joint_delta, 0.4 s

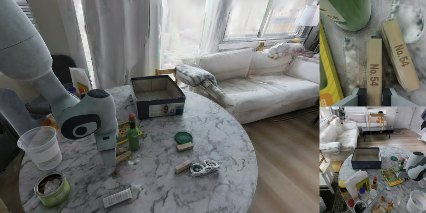R joints -8 29 -3 -135 5 164 67, 484 -103 23, 0 0 -100, -61 -79 0, 15. Camera 216 -516 568, 69 46 -56, 57 -82 3

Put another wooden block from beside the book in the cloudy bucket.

R507481496496499485505496
